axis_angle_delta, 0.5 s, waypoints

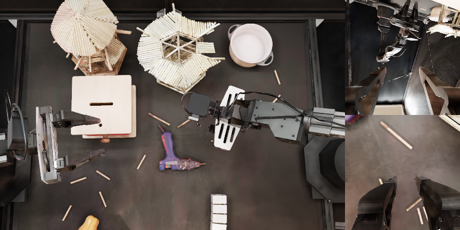R 114 -121 52, 8 26 -96, 96 -27 1, 26. L 58 143 245, 18 -98 -9, 96 19 -21, 58. Camera -2 -3 871, 16 -1 -99, -1 -100 1

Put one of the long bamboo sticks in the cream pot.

right position: -1.3 2.0 1.2; rotation: -0.19 0.06 0.98 22.2; gripper: 2.6
left position: 0.0 0.0 0.0
